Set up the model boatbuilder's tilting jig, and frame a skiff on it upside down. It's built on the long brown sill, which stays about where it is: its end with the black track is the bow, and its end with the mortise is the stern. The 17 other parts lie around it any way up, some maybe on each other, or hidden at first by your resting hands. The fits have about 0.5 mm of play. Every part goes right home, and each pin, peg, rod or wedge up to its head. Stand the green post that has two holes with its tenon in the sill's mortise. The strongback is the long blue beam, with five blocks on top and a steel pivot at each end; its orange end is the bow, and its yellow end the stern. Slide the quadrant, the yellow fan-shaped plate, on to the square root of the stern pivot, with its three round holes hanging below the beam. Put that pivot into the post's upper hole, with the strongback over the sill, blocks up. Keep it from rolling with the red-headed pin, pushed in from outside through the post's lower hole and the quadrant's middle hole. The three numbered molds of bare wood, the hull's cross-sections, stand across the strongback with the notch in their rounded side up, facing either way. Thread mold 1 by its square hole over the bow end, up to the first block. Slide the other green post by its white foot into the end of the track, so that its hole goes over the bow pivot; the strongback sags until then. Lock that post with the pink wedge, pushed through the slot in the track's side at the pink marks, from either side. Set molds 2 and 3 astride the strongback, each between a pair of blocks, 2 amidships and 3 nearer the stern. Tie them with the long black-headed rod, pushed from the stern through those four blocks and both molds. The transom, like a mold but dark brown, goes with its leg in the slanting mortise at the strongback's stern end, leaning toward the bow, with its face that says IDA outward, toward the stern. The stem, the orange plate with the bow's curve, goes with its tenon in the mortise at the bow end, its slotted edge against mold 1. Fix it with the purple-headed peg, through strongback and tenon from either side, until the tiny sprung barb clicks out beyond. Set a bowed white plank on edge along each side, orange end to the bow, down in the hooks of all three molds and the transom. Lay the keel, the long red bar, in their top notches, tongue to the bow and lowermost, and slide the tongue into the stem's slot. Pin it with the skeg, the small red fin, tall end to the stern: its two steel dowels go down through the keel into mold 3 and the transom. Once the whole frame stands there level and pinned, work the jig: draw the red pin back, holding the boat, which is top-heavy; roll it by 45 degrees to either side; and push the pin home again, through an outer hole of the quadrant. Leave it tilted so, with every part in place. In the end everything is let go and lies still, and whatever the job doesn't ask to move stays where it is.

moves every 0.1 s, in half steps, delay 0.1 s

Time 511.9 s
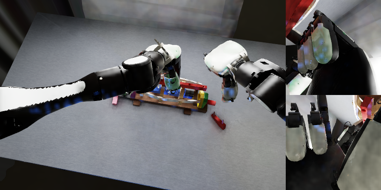C566 R557654327477597493526499403089 L524654325561574471514526596008

L498512498
L500508498
L500506500
L501504504
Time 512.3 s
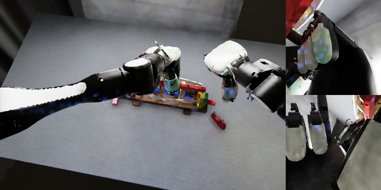C566 R557654327477597493526499403089 L524655325561574471515526596008

L500504508
L500504510502500500495
L498504513506500499495
L497504507518500498495
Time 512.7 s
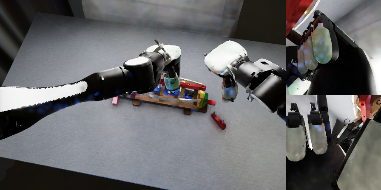C566 R557654327477597493526499403089 L525656327562574474515522597008

L496506501526500497495
L496508489528502496495
L490510490528502498495
L486510493529500500495
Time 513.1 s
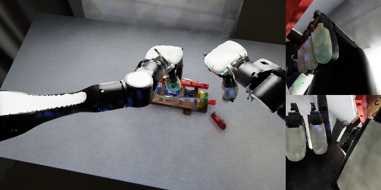C566 R557654327477597493526499403089 L526656327565575487516504599008

L488508492528500498495
L491508494516500501495
L491508494
L492504500
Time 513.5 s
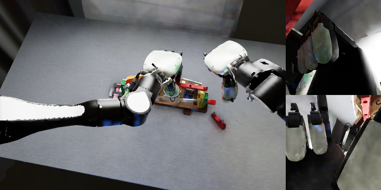C566 R557654327477597493526499403089 L525656325566575495516492598008

L494502501
L494502501
L494502501
L494502501
L496502503
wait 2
L494502501
L488502502
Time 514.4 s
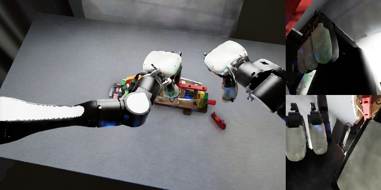C566 R557654327477597493526499403089 L525656325566575496516491598008

L486502503
L484502503
L484502503
L482502504
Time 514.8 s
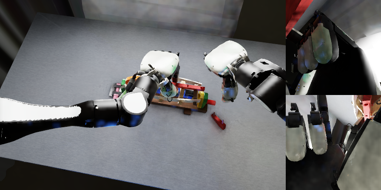C566 R557654327477597493526499403089 L523656326566575496516492598008

L482502504
L482502504
L489502504
L493502504
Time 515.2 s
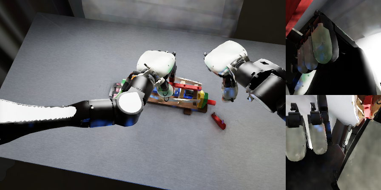C566 R557654327477597493526499403089 L521657326566575496516492598008

L495502503
L496502503
L496502503
L496502503
L496502503
L496502503
L496502501
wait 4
L498502500500500500517
L498502500500500500517
L498502500500500500512
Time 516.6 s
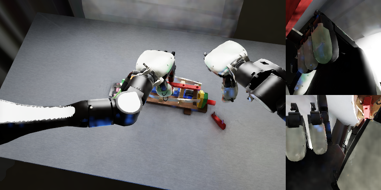C566 R557654327477597493526499403089 L519658326565576496516492598013

L508494498500502498508
L508494498500502498506
L508496498500502498505
L508496498500502498505
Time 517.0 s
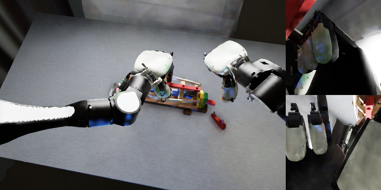C566 R557654327477597493526499403089 L519658327565576496516492598015

L506496499
L504496499
L504498497
hold
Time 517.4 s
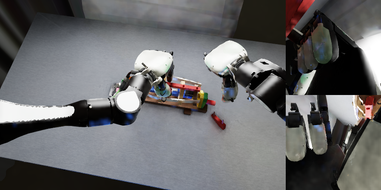C566 R557654327477597493526499403090 L519657327565576496516492598016

hold
R500498498505492495500 L496482499
R499496496512482489500 L488466500
R498496492519474482496 L465454507507500505514
R498494488522468477500 L439452512510500510514
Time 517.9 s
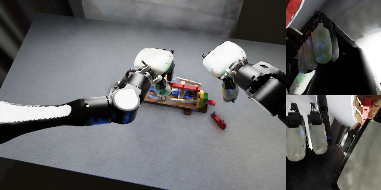C566 R557653327484599498536504407090 L517652326564577496518491598018

R497492484527458470500 L406466519512498518529
R496490480531452469500 L381480526515498524525
R497490476530448467494 L363498530514496528535
R497492474532450467494 L355508531512494530527
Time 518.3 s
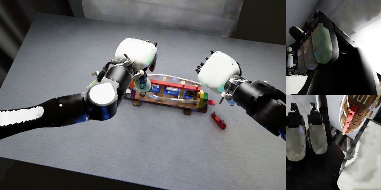C566 R557651324508597522569510429087 L495648331548588505521484596048

R499494484513468481500 L406510519506494519519
R501492485512464477494 L407512517506496519527
R506482491525448460495 L392516520509500527524
R509484484531436451492 L368520522508496531531
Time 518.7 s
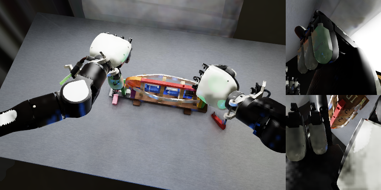C566 R556649321517591539588503453080 L476651335534594510523482596071

R510492478526438456494 L356520527508492531524
R507496476521444461492 L370516524507494527517
R508496478520444459494 L385514519505496525511
R510498480518444460492 L407512515503498524508
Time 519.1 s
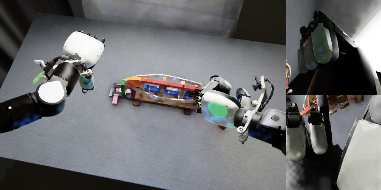C566 R556648317521578559598483487073 L456653339518597515524481595087

R511498482518444460494 L419510512502498520506
R513502483518444460492 L440508508501498514505
R513506483518444460494 L450506506500498512500
R513510483516446458492 L472502504500498508500
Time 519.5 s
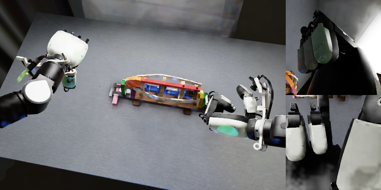C566 R557648313514563576587455522064 L444655341508598516525482595088

R511512484514446458494 L486502501
R510510488516444458492
R510514490514444458494
R508516490512444457492
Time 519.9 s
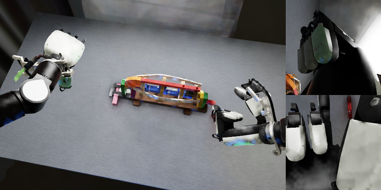C566 R559651309499553585555430544056 L442655341506599516525483595088

R506518491512444457494
R507520493512442457492
R509522492510444457494
R509522494508444458492
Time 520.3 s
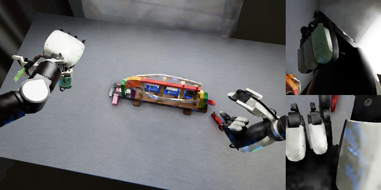C566 R561655307479549584510415552048 L442655341506599516524483595088

R505522495507444456494
R505524497507444454492
R504524497505444454494
R502524498503444454492
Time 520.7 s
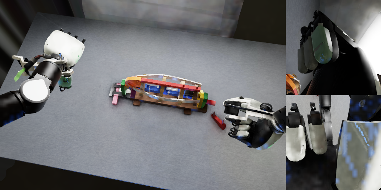C566 R563660305464556575463418543039 L442655341506599516524483595088

R500522498503444454495
R500524498503444454500
R500524498501444455500
R498526498501444453500
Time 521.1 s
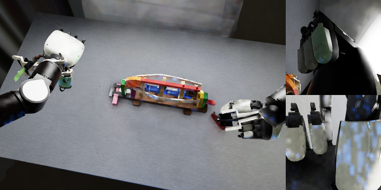C566 R565665304457569558422439516035 L442655341506599516524483595088

R497526496500444451500
R495526497498444451500
R496526499498444451500
R496526499499446453500
